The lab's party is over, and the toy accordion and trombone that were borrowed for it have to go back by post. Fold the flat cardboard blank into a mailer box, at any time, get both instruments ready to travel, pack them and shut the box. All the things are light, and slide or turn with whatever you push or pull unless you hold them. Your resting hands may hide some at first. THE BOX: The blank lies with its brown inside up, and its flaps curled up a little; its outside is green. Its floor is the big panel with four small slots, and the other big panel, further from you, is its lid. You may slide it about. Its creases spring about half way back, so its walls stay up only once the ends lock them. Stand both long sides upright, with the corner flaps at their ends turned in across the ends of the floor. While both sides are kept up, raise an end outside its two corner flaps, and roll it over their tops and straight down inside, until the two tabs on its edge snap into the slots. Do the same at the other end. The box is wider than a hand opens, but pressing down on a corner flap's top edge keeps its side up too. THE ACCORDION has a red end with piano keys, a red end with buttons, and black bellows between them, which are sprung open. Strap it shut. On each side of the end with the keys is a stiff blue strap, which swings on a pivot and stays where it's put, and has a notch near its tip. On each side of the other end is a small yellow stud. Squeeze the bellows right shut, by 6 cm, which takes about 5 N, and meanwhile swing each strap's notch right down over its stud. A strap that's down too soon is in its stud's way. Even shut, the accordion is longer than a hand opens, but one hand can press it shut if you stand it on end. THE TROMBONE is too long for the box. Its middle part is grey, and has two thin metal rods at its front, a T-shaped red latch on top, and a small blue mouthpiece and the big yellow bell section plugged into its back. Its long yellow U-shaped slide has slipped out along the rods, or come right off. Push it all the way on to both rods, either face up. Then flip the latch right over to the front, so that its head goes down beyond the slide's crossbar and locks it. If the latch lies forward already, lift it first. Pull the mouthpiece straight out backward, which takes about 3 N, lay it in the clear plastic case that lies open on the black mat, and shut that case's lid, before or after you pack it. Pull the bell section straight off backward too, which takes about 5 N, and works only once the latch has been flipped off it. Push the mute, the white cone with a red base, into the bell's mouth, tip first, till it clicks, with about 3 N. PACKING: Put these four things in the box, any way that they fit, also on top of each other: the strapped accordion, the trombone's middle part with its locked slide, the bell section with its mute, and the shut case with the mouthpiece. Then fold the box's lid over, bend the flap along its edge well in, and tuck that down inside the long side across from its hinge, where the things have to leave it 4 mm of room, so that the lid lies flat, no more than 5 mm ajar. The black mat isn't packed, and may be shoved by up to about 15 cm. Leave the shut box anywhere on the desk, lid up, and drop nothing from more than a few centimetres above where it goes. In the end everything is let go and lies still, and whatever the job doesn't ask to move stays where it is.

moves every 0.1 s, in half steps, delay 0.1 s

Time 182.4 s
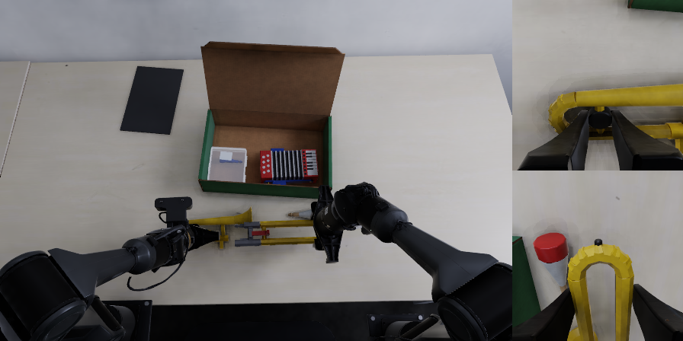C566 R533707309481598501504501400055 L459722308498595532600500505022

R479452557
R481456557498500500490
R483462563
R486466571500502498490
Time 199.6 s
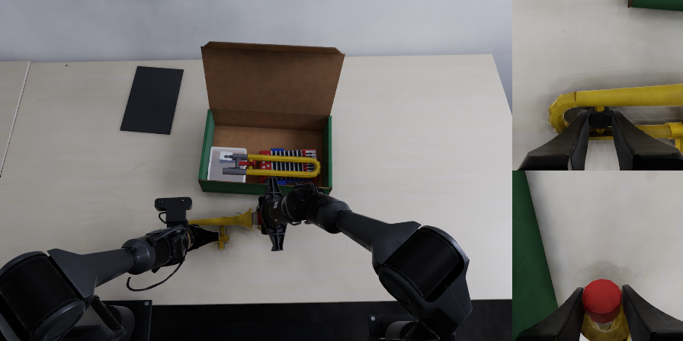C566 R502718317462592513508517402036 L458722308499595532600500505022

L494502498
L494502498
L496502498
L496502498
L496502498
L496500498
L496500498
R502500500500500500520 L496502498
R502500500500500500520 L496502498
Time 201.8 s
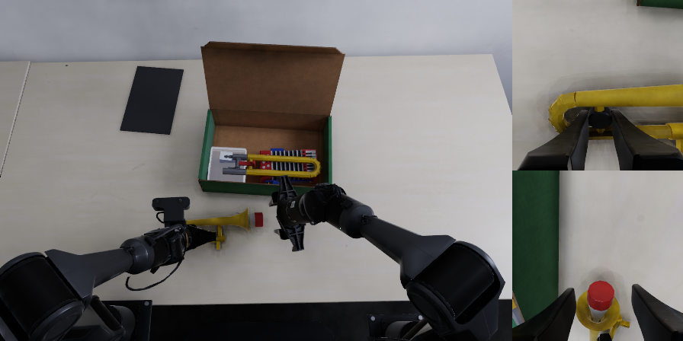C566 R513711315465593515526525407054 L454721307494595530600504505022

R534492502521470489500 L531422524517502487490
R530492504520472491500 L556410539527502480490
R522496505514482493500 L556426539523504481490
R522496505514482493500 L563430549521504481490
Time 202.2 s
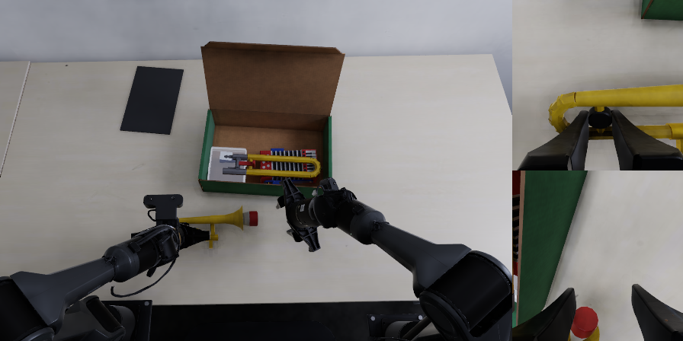C566 R517710315467593517541531414054 L454713307494594534600505505022

R524494503514480493500 L567430558521504481490
R528492502516476491500 L574420570523506481490
R522494503514482493500 L563434557519506481490
R522496503514482493500 L563440559517506483490
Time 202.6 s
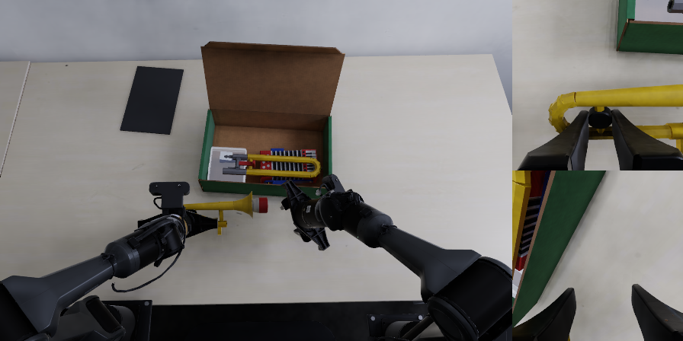C566 R520709315468593519551534421054 L460705314498591541600501502022

R522494505516480491500 L564440567515506485490
R526492505515476489500 L571434580517506485490
R520494505514482491500 L558444565515504485490
R522494503514480491500 L556448567515504487490
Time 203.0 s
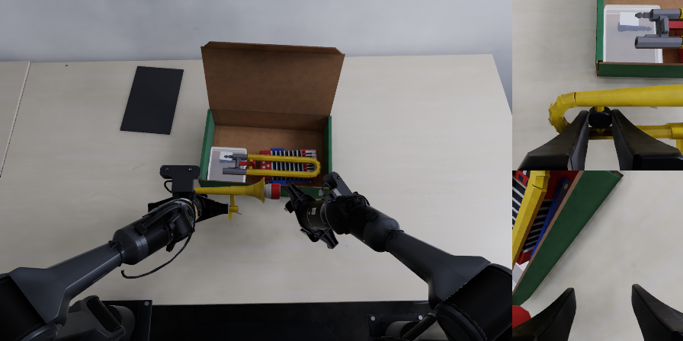C566 R523708315469593522561537430054 L466700322501589545600499498022

R524494503514478491500 L556450575515504487490
R526494503516476491500 L563444589517506487490
R520496503512482493500 L554450571515504487490
R520494503514482491500 L552454573515504487490
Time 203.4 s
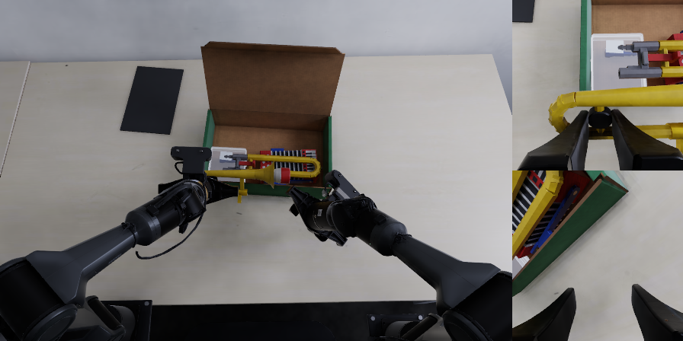C566 R526707315471593524571538441054 L471696332503588548600500495022

R522492505514480491500 L553458581515504487490
R526492505515476489500 L555456595517506487490
R520494503512482491500 L548456573517506487490
R520494503514480491500 L548462577517508487490
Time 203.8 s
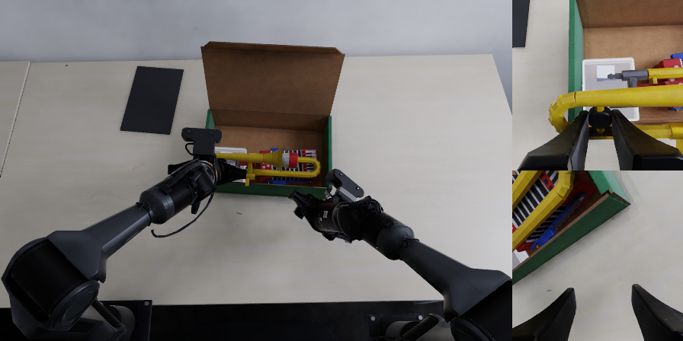C566 R530706314472592526580538453054 L476695343503587550600501492022

R522494503514478491500 L553466587517508487490
R524492503515474489500 L558466603519510487490
R518494503512482491500 L550464579519508485490
R518494503514482491500 L548470579519508485490
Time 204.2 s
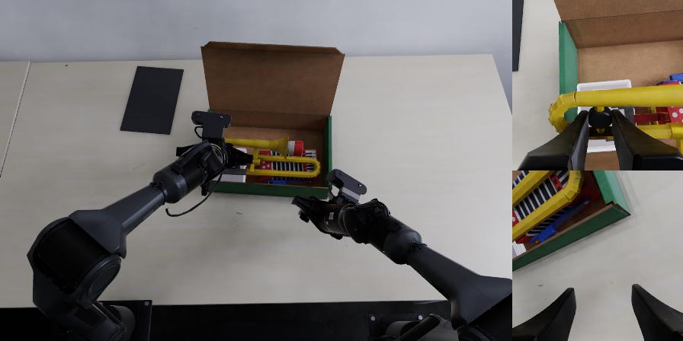C566 R532705314473592528586536464054 L479696352503586551599503489022

R522494503513480489500 L549480587519510485490
R526492503515476487500 L552486601521512485490
R520494503512482491500 L546476578519510485490
R518494503512482491500 L546484572519510485490
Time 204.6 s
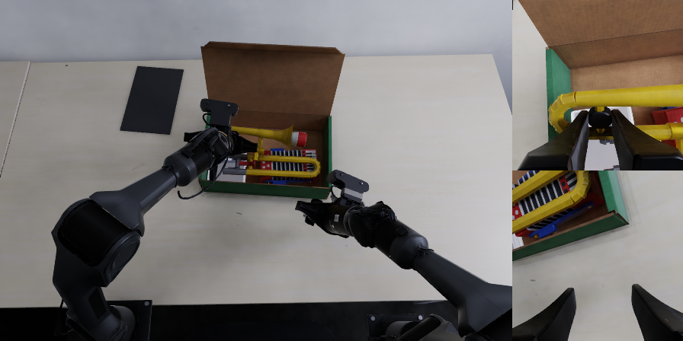C566 R535704314474592531591533476054 L481701363505585553599504484022

R520494503513480489500 L546496576519512485490
R524492503515476487500 L549508585519514485490
R518494503511482489500 L544492568517510485490
R522494503513478487500 L537492546515506485490
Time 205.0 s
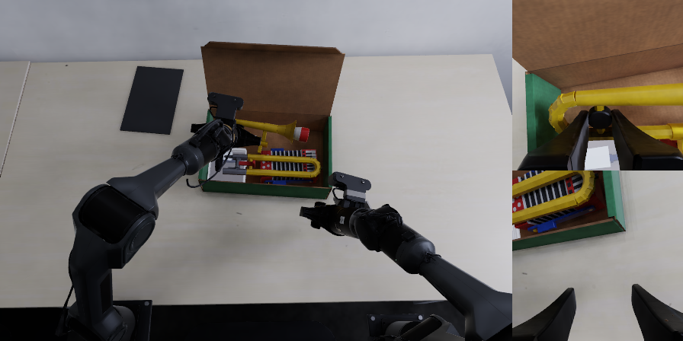C566 R538703314476591533595529489054 L484708371508584554598504479022

R528492502517472483500 L536490532515502483490
R536490500521464479500 L536504528513502485490
R536488502521460477500 L531514524511502487490
R536488502521460477500 L531520518509502489490
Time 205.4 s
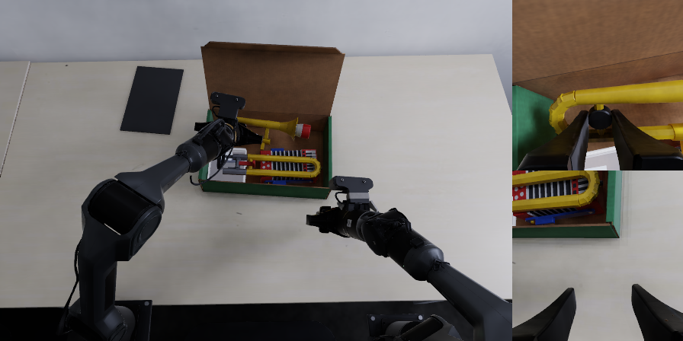C566 R543702313479591537598519510054 L485714374510583555597503478022

R534488502519462477500 L533508520509502487490
R524492501515474483500 L537490522511502485490
R522494501513476483500 L543480520507502486490
R524494501511478485500 L547484519503502486490
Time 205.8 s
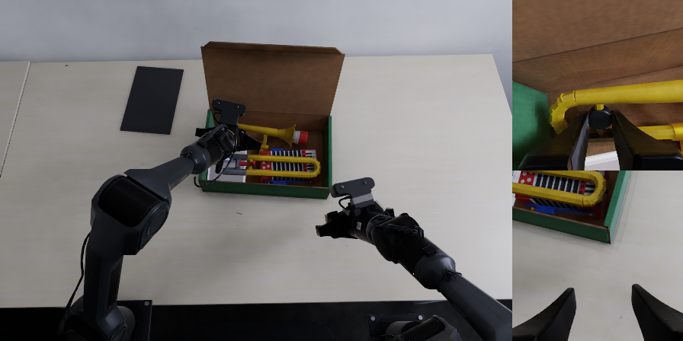C566 R547700313481590540596508528054 L484718374508583555597505478022

R524494503513476485500 L547486517501502486490
R518494501509482487500 L541488514501500488490
R508498502506492494500 L541490514499500486490
R504498504 L545494514499500486490
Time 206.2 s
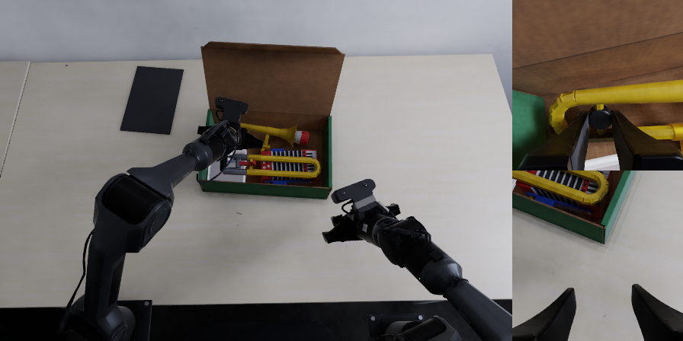C566 R550700313482589542592500538054 L485719374508585552597505477022

R504500502 L547498513497500486490
L545498512497498486490
L541498512501498486490
L539496510503498486490
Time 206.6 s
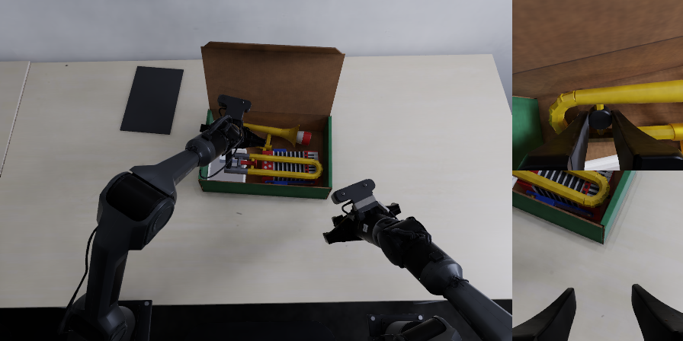C566 R550700313483589542592499539054 L487719375508588548597504476022

R502498504 L539496512505498486490
L537496512505498486490
L537494512505498486490
L539494512507498486490
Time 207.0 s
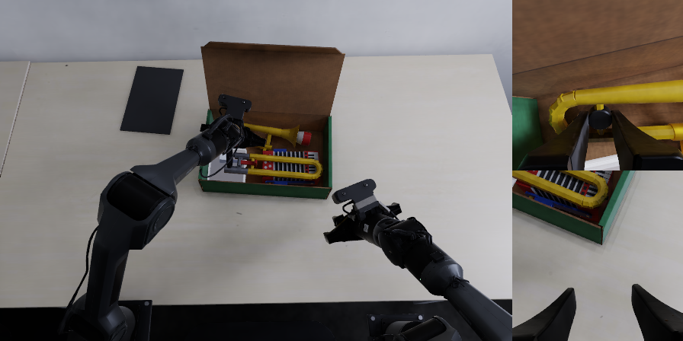C566 R550699314483589543592499539054 L487719375508588547597505476022

L537494512507498486490
L537494510507496486490
L520498505504498492514
L502500500500500500511
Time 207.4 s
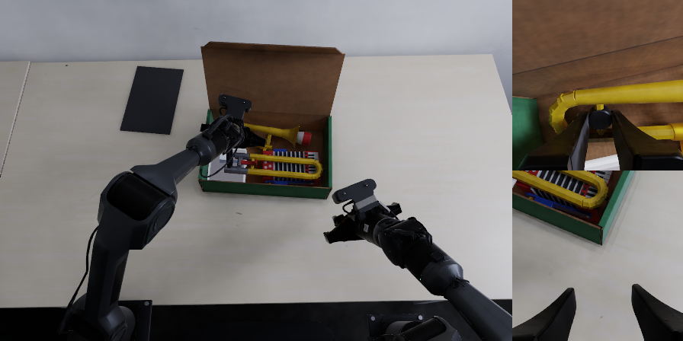C566 R550699314483589543592499539054 L487719375508588547597505476023

L502500500500502500508
hold
L502480492
L503460484
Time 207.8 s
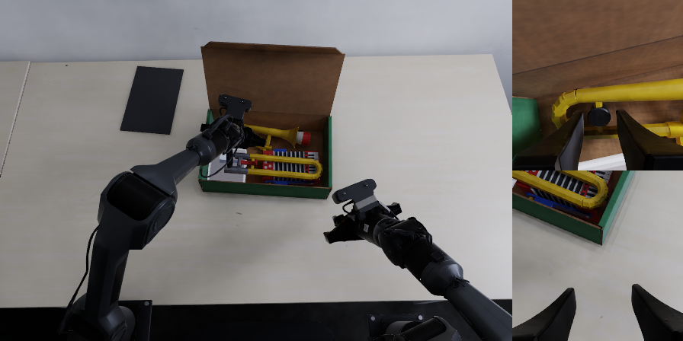C566 R550699314483589543592499539054 L487720375508588547597505475031

L494434472
L488408467
L482382463
L476370457506502496500
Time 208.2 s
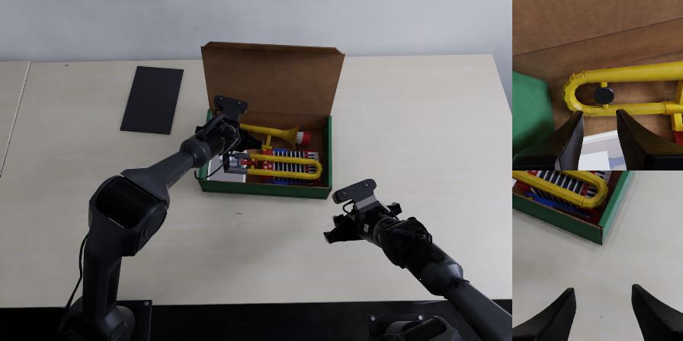C566 R551699314483589543592499539054 L484713369506589544597505476031

L482402471506502498500
L493438488506502498500
L502466500506500498500
L504474502
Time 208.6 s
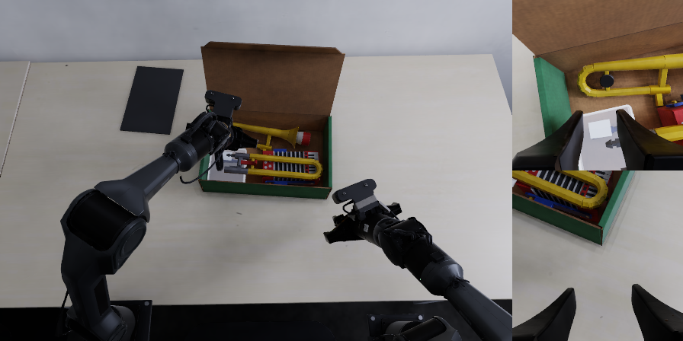C566 R551699314483589543592499539054 L481702364507589544597505476031

L504472504506502498500
L504472506506502498500
L504476504506502498500
L504482504
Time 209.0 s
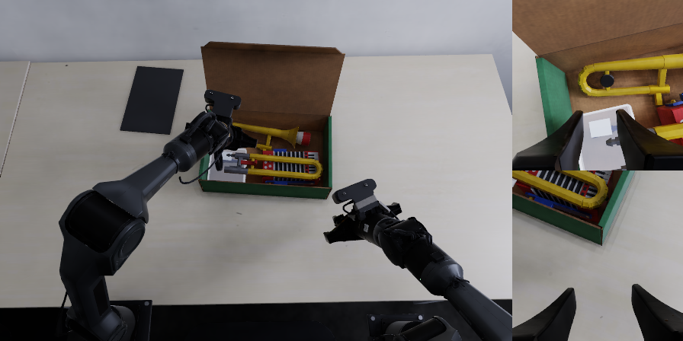C566 R551699314483589543592499539054 L481701364507589545597504476031

L502488504
L502494504
L502496504
L502498502
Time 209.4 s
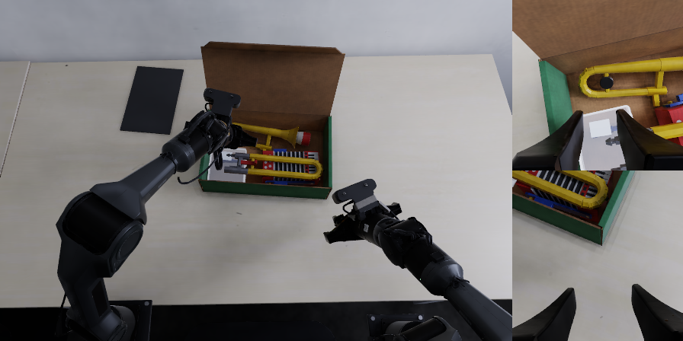C566 R551699314483589543592499539054 L482699364508589546597504476031

L502498502
L502498502
L502498502
L500498502
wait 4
R472486508506494504460 L494490500510500495533
R447472515510488507460 L486484497520502491533
R427460522517484511461 L480482493526504491519
R443466519515488509480 L482490495518502493500
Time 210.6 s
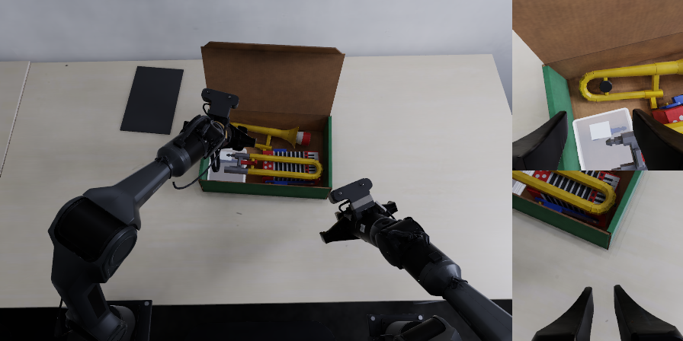C566 R546697315480587545591500542010 L481697364511585552596503474063

R441468519515488509500 L478492501518502493500
R433466518515486509500 L472490504520504491500
R421458520517482511500 L466488504523506489500
R441470517513486509500 L474494503516504491500
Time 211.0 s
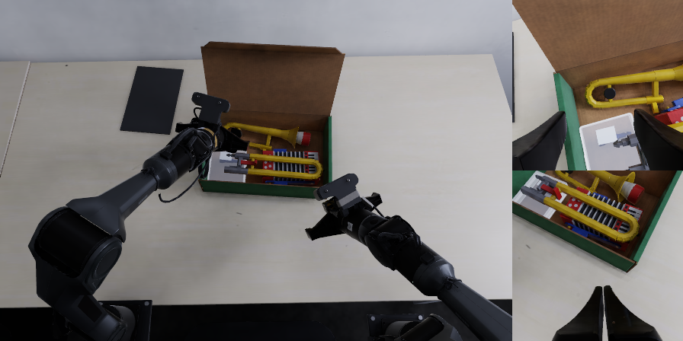C566 R536691317471581551588501548000 L478694364517577562596502471064

R441470515515484509500 L476492507516506491500
R431468514515482509500 L477492511518510491500
R417462515519480511500 L473490514519512489500
R437470512512486507500 L478494509514510493500
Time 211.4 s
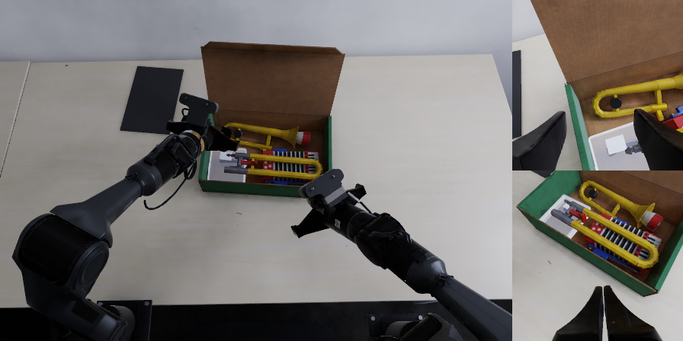C566 R525685320461574555582502557000 L474691367526567570594500465064

R437470512515486509500 L481496513512512493500
R431468512517482509500 L481496519514516491500
R419460513519480511500 L479496525515520489500
R438470509514484507500 L487504515508514492500
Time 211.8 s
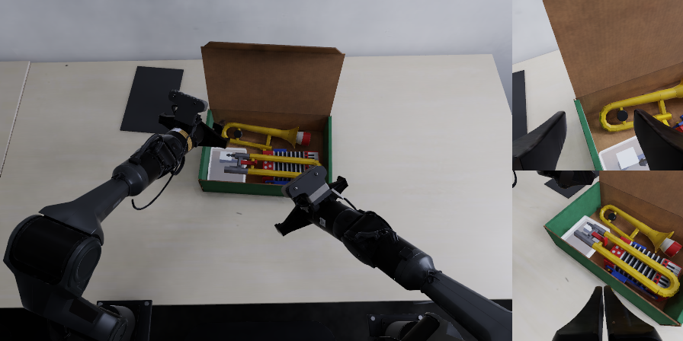C566 R516681321454568557578501562000 L472688370533559574591500459064

R436470510514486507500 L489510517506516492500
R429470512515484509500 L485514523504518492500
R415462515519482511500 L484510531507522490500
R437472512515486509500 L489506525504514492500
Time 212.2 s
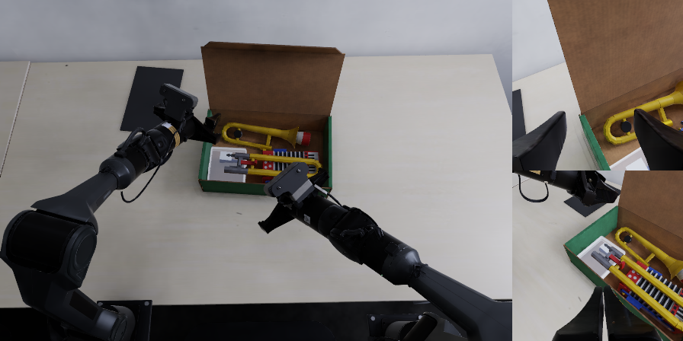C566 R506676323446561558573500569000 L470686374544552573586499449064

R462484506508492504500 L492494536507520490500
R482496503 L489486553511528487500
R488500501 L488476565513536487500
R490500501 L490470565513540487500
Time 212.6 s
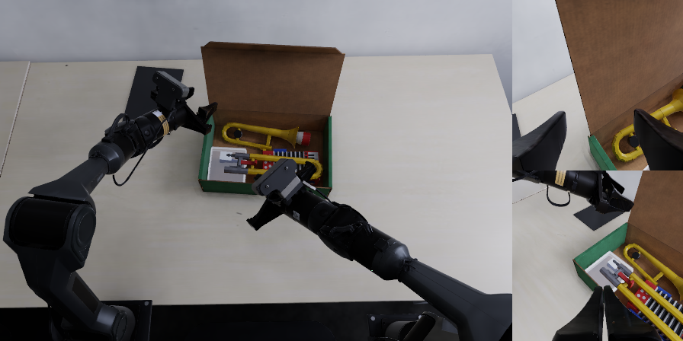C566 R501673325442557559570498571000 L468682383559542569576499435064

R492502498 L501462560513540489500
R494500498 L511458553514542491500
L538476530508528494500
L563498511500514496500
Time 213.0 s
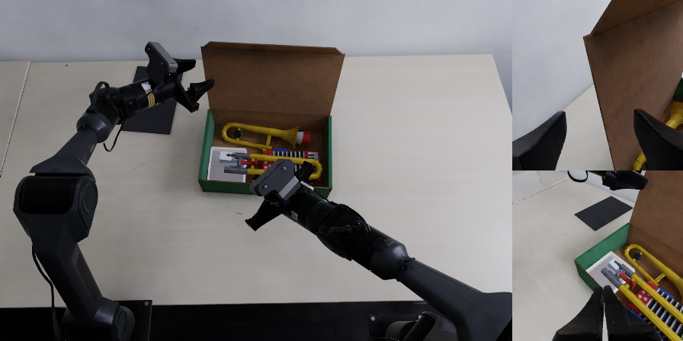C566 R500673324442557558570498572000 L469674392574532559562503421064

L557512481504502498500
L550516461514500497500
L519518451526502505500
L499512450537504510500
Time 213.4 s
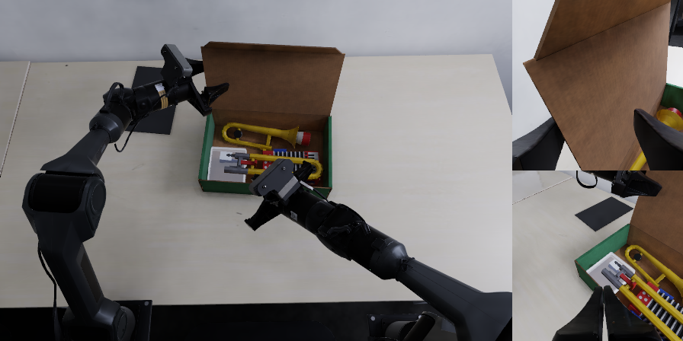C566 R499673325442557558569498572000 L478674388578529556557507418064

L491512448539510514500
L491514446541514516500
L493516444539516518500
L493518444539516520500
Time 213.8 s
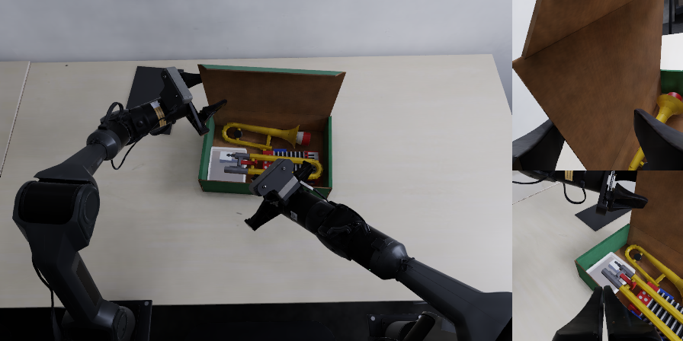C566 R500673325442557558569498572000 L477676378579523557548533419064

L491522446537514524500
L489526447535514526500
L489530449534512528500
L491534448532512530500
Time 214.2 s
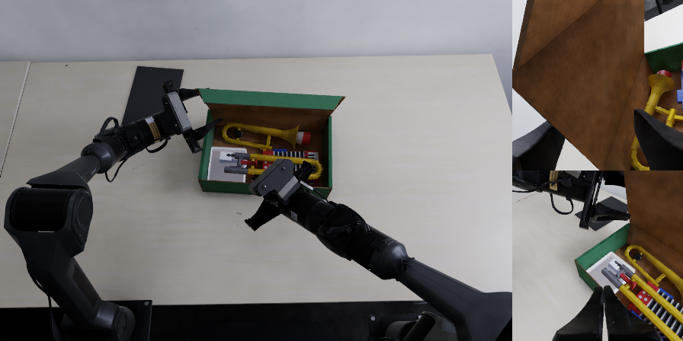C566 R500673324442557558569498572000 L476679369581523554534557425064

L489538451528510533500
L489542453524506535500
L488544457520504537500
L486546465516500535500
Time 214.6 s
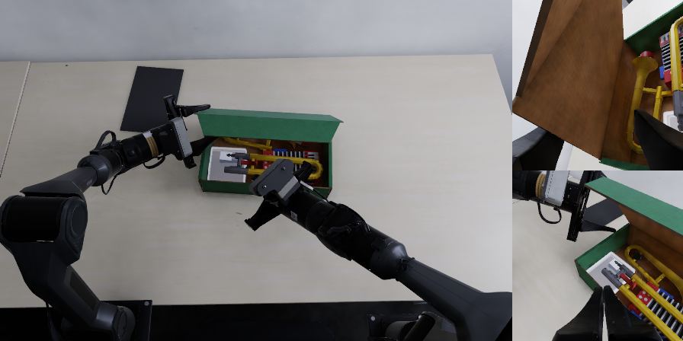C566 R500673324442557558569498572000 L474683363580528554520572433064

L486542473510498530500
L493534480503496520500
L495530484501496516500
L497528484501496514500
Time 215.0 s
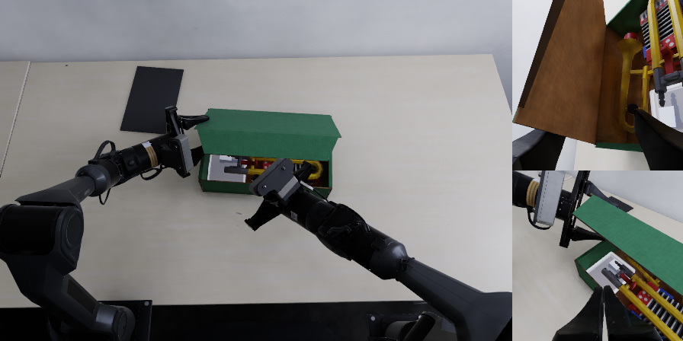C566 R500673324442557558569498572000 L472687359575535556507579440064

L497530484501498514500
L495530482501498516500
L495530482501496516500
L495530482501496514500
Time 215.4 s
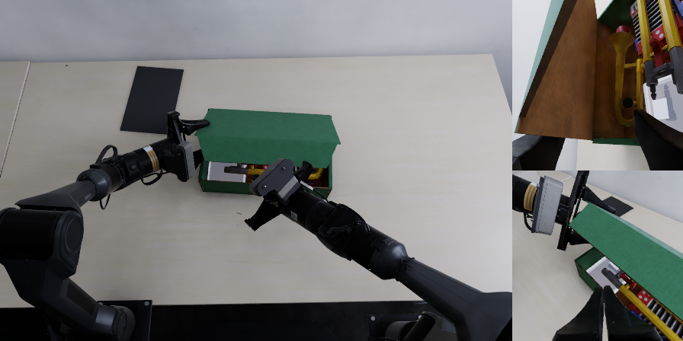C566 R500673324442557558569498572000 L472689357572539557501582443064

L495526486499496510500
L497522490496498506500
L498518492494498504500
L498516492494496502500
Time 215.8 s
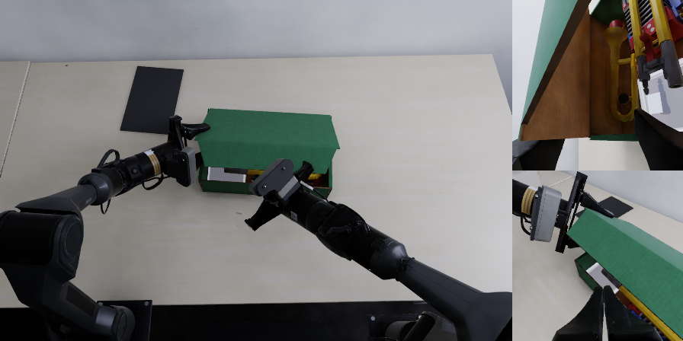C566 R500673324442557558569498572000 L472691356570541558497583445064

L498516492494496502500
L498516492494498502500
L498514496
L498510498
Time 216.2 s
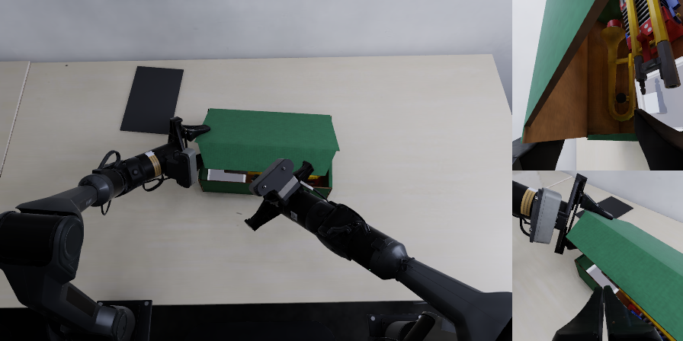C566 R500673324442557558569498572000 L472691355569542558497583444064

L498508498
L498508498
L498504500
hold
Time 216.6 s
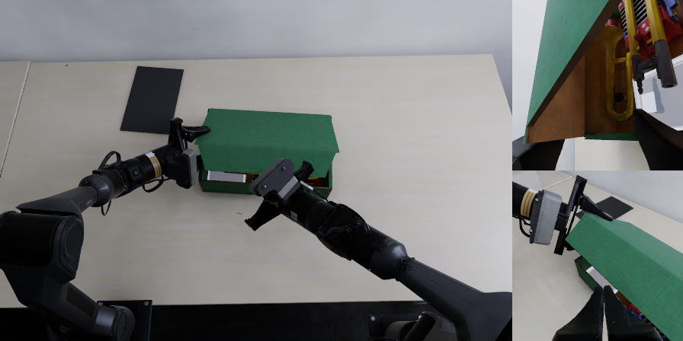C566 R500673324442557558569498572000 L472692355569543558496582443064

hold
hold
hold
L500492506500500498460
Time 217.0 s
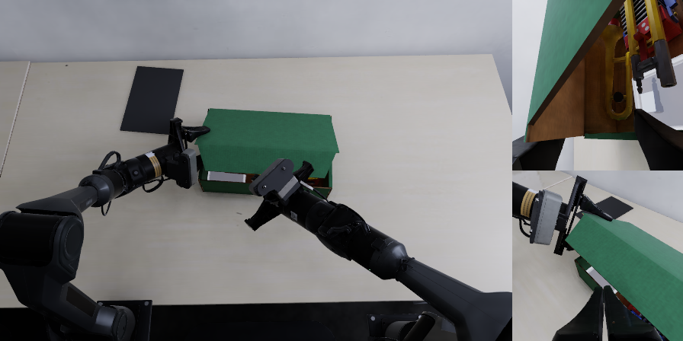C566 R500673324442557558569498572000 L471692355569543558497582443064

L501482510500500500460
L501474516502500500460
L501468520502500500469
L501462520504500500482
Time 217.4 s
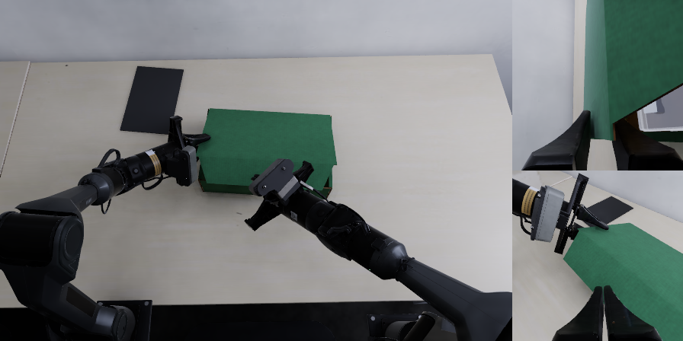C566 R500673324442557558569498572000 L471690356569543558498582442012

L501470516500498500495
L500492504494498500500
L500496504
R501504512500502502500 L500504498504498500500
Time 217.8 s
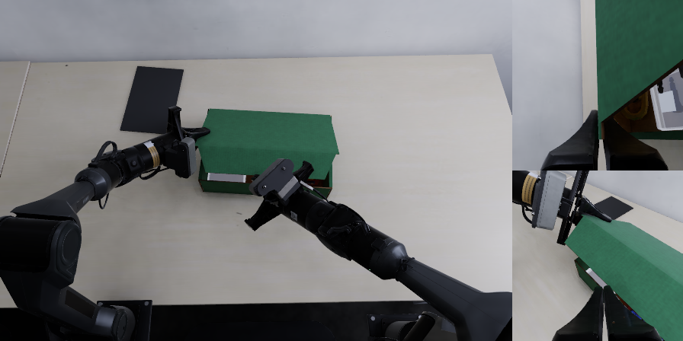C566 R500673324442557558569498572000 L472686359569542559497583444002

R503506522500504502500 L500512492514498497498
R501526524 L499520488520498499498
R501540524502504502500 L499522488524498499498
R503558520 L500518492520498499498
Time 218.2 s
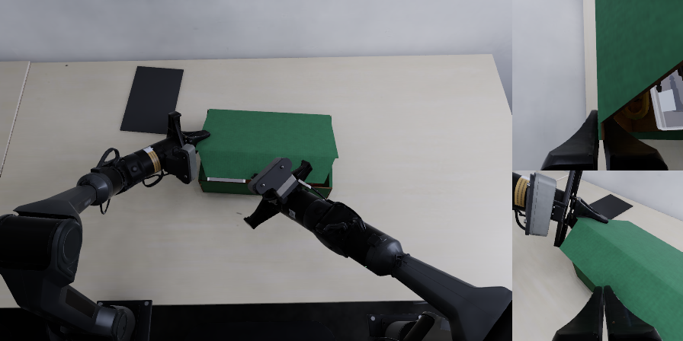C566 R499676326442557558570498572000 L471688357569538562497586450002

R505574514 L500514496516500499498
R507568514500504502500 L502510496510500499498
R507554516 L504508494508502500498
R507540522500506502500 L506510494506502500498
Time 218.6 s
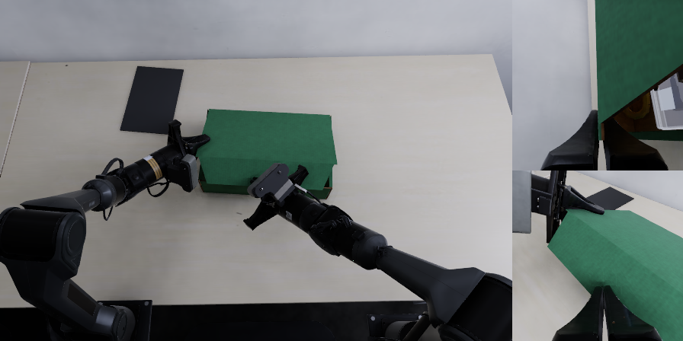C566 R498686328442556559570498571000 L471690356569533565498590457002

R511544523498508500500 L506510492
R514546527498508498500 L507512490504504500498
R516544531498510498500 L509512487504506500498
R516538535498510498500 L509514485504506500498
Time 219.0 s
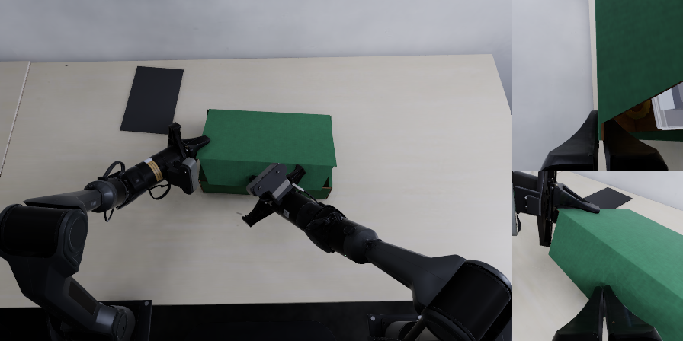C566 R498691332442555560571498570000 L471691356569531566498591459002

R518532541498512498500 L509514485504506500498
R518524543498512498500 L509514485
R519518545498512500500 L509512485502504500498
R518512539498510500500 L509512487
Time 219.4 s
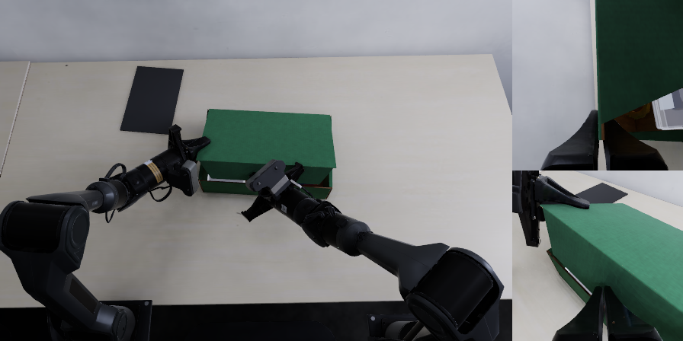C566 R498694335444556561572497569000 L471692356569529567498592462002

R518514533498510500500 L511514483504506500498
R518518529498510502500 L513518479508506500498
R517520521498508502500 L513520477512508501498
R517520517498508502500 L513522477514508501498
